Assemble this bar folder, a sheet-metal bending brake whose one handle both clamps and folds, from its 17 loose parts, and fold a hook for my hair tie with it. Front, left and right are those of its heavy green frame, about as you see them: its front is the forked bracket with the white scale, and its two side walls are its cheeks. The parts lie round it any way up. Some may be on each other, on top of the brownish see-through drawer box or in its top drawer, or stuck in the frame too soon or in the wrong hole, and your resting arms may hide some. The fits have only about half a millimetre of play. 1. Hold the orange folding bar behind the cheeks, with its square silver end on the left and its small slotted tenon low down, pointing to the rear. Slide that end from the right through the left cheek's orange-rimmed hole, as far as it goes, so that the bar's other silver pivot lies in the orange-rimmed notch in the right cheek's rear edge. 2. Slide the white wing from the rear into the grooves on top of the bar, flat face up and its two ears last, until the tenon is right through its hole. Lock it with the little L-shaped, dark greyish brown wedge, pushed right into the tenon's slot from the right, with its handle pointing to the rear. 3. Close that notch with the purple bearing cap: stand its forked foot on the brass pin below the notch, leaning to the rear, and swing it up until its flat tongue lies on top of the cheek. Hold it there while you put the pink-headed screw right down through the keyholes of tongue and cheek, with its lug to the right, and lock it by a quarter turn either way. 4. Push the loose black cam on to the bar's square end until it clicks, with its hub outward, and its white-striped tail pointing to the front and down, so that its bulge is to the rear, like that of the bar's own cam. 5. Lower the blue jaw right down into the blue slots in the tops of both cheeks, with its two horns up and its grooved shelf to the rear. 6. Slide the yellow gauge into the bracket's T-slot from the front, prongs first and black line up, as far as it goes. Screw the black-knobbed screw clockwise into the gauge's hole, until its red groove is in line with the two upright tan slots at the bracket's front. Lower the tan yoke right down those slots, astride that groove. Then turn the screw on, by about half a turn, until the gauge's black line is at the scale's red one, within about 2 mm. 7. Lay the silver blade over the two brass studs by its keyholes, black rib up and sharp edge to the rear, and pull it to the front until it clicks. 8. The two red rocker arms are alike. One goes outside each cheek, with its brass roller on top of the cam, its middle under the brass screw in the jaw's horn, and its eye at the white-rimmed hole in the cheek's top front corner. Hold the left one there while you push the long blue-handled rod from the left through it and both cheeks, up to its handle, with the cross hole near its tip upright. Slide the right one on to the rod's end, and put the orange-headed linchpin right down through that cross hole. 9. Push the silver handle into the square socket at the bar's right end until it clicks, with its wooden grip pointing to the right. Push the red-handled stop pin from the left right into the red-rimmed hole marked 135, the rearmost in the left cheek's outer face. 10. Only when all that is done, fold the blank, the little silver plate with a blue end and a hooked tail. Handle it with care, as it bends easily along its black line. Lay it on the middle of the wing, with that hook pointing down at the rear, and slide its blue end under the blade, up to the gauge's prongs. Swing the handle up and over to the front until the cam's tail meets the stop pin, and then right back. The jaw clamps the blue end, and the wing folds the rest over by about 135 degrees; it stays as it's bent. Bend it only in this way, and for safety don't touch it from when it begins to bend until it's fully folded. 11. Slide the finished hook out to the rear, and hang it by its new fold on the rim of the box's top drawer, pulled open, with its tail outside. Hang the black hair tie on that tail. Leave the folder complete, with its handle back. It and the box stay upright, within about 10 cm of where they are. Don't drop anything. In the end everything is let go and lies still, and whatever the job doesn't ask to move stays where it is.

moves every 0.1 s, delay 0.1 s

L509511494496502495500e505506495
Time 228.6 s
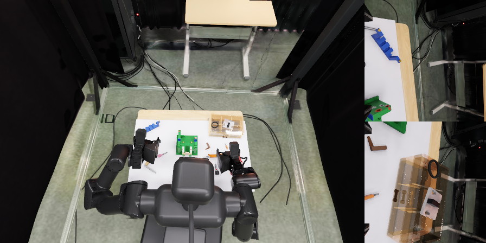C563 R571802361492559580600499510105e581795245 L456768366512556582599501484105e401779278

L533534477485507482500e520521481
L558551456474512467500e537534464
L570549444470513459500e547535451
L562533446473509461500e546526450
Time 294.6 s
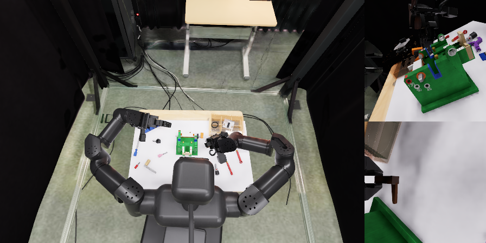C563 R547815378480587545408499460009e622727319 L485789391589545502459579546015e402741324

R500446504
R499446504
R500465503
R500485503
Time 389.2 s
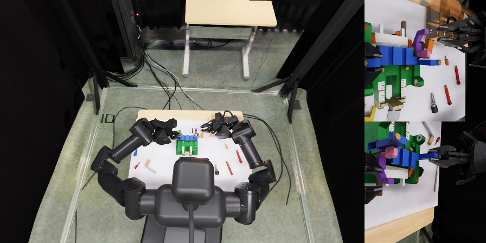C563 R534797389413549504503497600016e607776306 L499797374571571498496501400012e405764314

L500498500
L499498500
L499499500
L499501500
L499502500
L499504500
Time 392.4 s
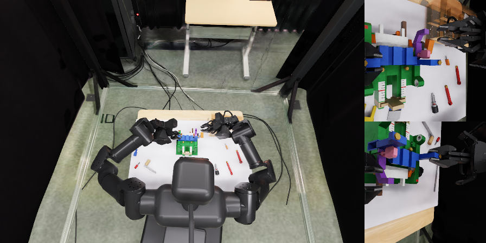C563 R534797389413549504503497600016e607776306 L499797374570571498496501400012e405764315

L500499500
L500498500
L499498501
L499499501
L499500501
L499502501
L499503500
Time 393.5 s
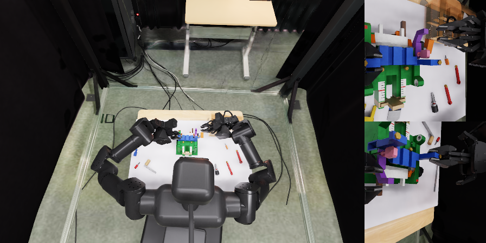C563 R534797389413549504503497600016e607776306 L499797374570571497496501400012e405764315

hold
hold
hold
hold
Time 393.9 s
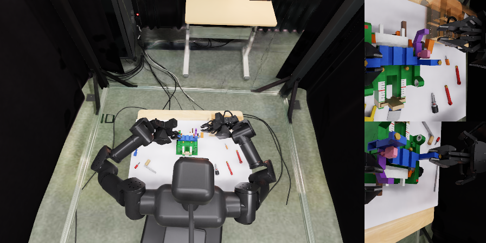C563 R534797389413549504503497600016e607776306 L499797374570571498496501400012e405764315

L500499500
L500498500
L499498500
L499498500
L499500500
L499502500
L499503500
L499504499
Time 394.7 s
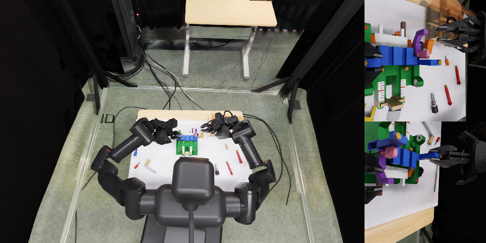C563 R534797389413549504503497600016e607776306 L499797374570571498496501400012e405764315

L498505500
L499506500
L499505500
L500500500
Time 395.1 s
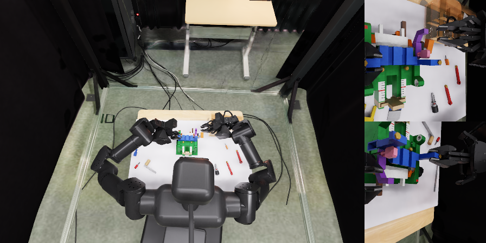C563 R534797389413549504503497600016e607776306 L499797374570571498496501400012e405764315

hold
hold
hold
hold
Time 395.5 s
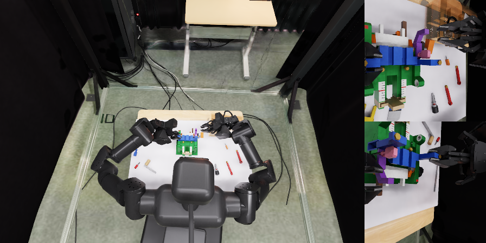C563 R534797389413549504503497600016e607776306 L499797374570571498496501400012e405764315

L499500500
L499499500
L499500500
hold
L499501500
hold
L499502500
L499503500
L499504500
L500505500
L500507500
L500508500
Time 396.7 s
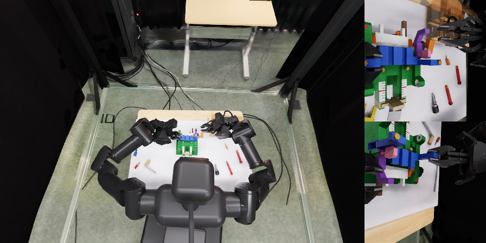C563 R534797389413549504503497600016e607776306 L499798374570571498496501400012e405764314

L499506500
L499506500
L500506500
L500506500
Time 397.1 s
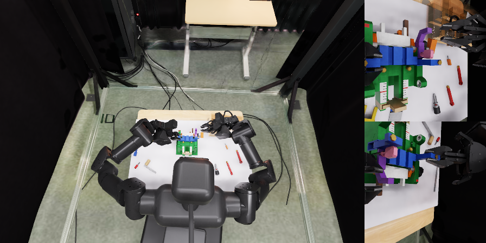C563 R534797389413549504503497600016e607776306 L499800374570571498496501400012e405765314

L500505500
L500504500
L500504500
L500505500
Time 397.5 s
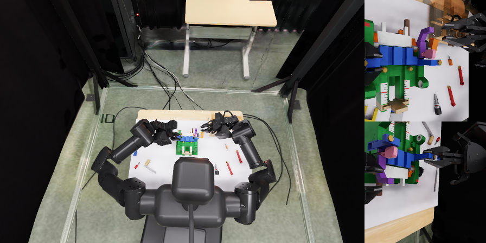C563 R534797389413549504503497600016e607776306 L499801374570571498496501400012e405765314

L500505500
L500505500
L500505500
L500505500
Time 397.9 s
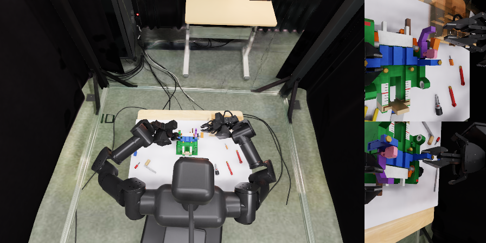C563 R534797389413549504503497600016e607776306 L499802374570571498496501400012e405765313

L500505500
L500504500
L500504500
L500503500
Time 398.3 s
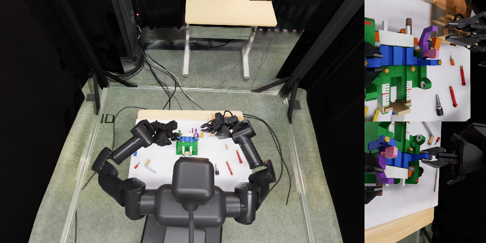C563 R534797389413549504503497600016e607776306 L499804374570571498496501400012e405766313

L500503500
L500502500
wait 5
L500502500500500501514
L500502500500500501512
L500502500500500500510
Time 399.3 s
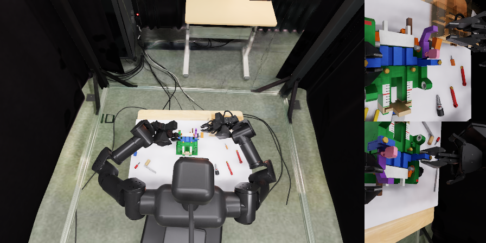C563 R534797389413549504503497600016e607776306 L499804374570572498496501400017e405766313

hold
hold
hold
hold
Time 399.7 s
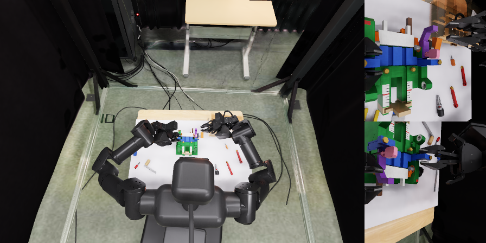C563 R534797389413549504503497600016e607776306 L500804374570572498496501400023e405766313

L495496500
L492491500
L490489500
L490488500
L493480500
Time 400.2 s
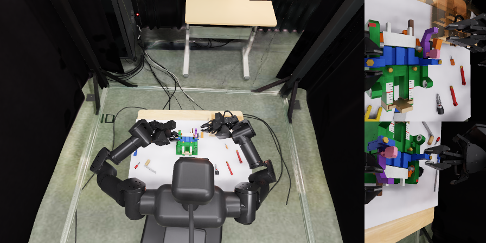C563 R534797389413549504503497600016e607776306 L497801374570572498496501400023e404764313

L498472500
L500479501
L500492501
hold
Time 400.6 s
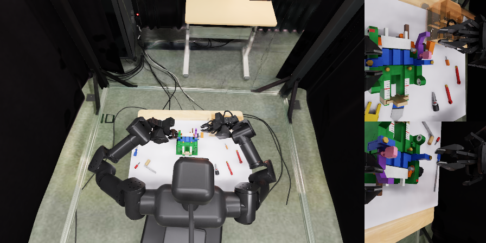C563 R534797389413549504503497600016e607776306 L496794374570571498496501400023e403762314

hold
L503499498501502500500e501500501
L513495496504508500500e504498506
L526491492509515501500e509495514
L536489487513522502500e513492521
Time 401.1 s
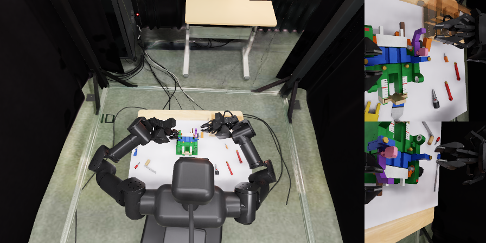C563 R534797389413549504503497600016e607776306 L500792373569572495486507401023e405760317

L541490479515529504500e517488526
L541493473518534508500e520484529
L536498469520537511500e522479531
L527504467521539514500e523474530
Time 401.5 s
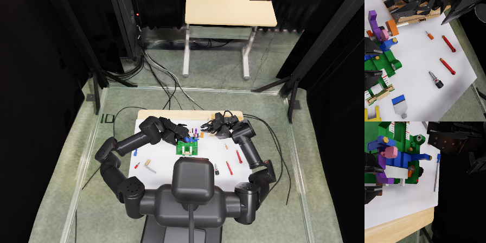C563 R534797389413549504503497600016e607776306 L514789364560579486448524418023e411756326

L514511469521540518500e523470528
L502516474521538521500e522468525
L491519482520535522500e520468521
L483518490518531521500e518470517
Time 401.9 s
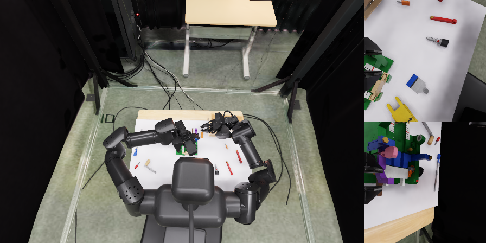C563 R534797389413549504503497600016e607776306 L519793353529595487408523467023e420744336

L480515497515525519500e514473512
L481510502512518516500e511479509
L488506502508511510500e507487505
L495502501503505504500e503495502
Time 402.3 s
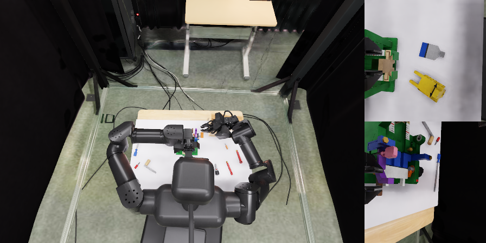C563 R534797389413549504503497600016e607776306 L512798351503600502400503501023e425735341

hold
hold
hold
hold
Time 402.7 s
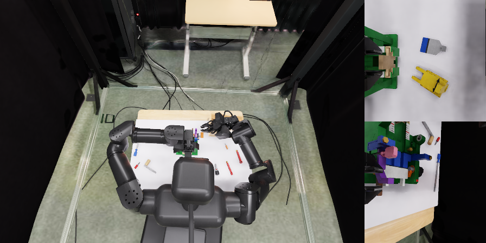C563 R534797389413549504503497600016e607776306 L511799351501600503400501504023e426734341

L500500500500500500520
L500500500500500500520
L500500500500500500514
hold
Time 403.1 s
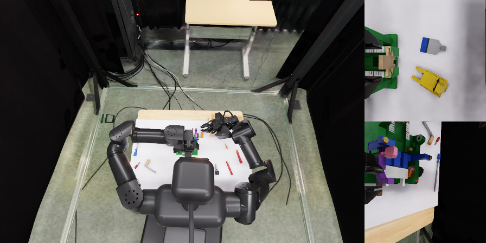C563 R534797389413549504503497600016e607776306 L511799351501600503400501504042e426734341

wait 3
L500504500
L500507500
L500509500
L500509499
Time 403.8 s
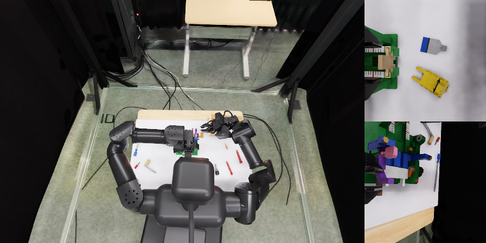C563 R534797389413549504503497600016e607776306 L511800352501600503400501504042e426734341

L500508499e502496501
L500508499e502495502
L499506501
L500505500
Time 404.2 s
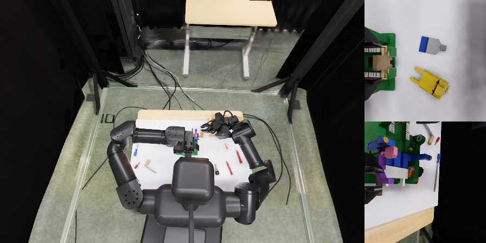C563 R534797389413549504503497600016e607776306 L511803351501600503400501504042e426734342

L500505500
L500504500
L500504500
L500504500
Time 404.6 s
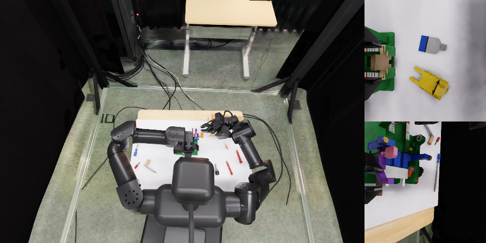C563 R534797389413549504503497600016e607776306 L511804352501600503400501504042e427734342

L500505500
L500505500
L500505499
L500504499
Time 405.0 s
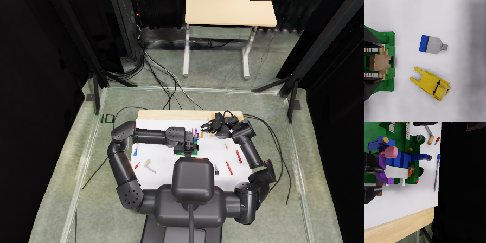C563 R534797389413549504503497600016e607776306 L511805352501600503400501504042e427735342

L500504499
L501505500
L500504499
L500504499
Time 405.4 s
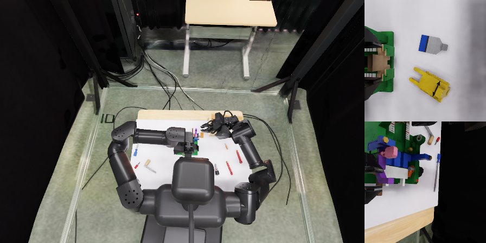C563 R534797389413549504503497600016e607776306 L511806352501600503400501504042e427735342

L500504499
L500504499
L500503500
L500503500
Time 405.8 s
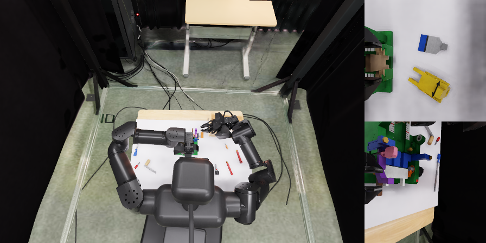C563 R534797389413549504503497600016e607776306 L511807352501600503400501504042e427735342

L500502499500500500460
L500502499500500500460
L500501499500500500470
L500501499500500500478
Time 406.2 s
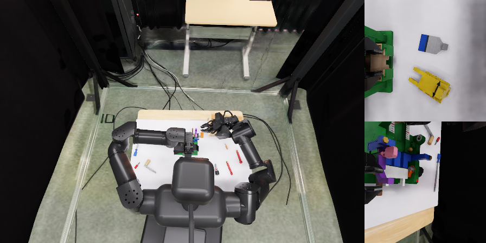C563 R534797389413549504503497600016e607776306 L511808352501600503400501504023e427736342

L500501499500500500478
L500501499500500500478
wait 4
L500499499
L500497500
L500496500
L500494500
L500493500
L500493500
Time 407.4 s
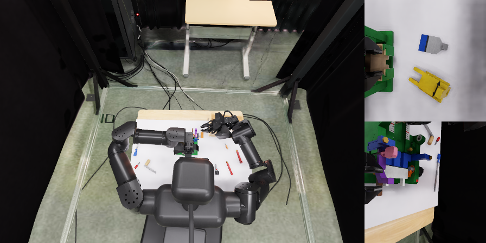C563 R534797389413549504503497600016e607776306 L511806352500600504400500503023e427735342

L500490500
L500487500
L500486500
L500486500
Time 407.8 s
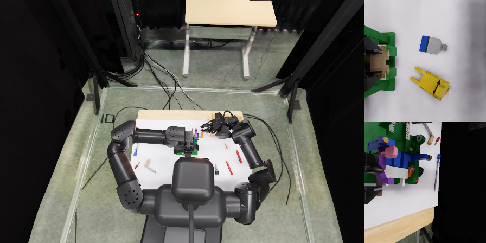C563 R534797389413549504503497600016e607776306 L511803352501600503400500503024e427734342

L500486500
L500486500
L496478507
L492470514e493477498
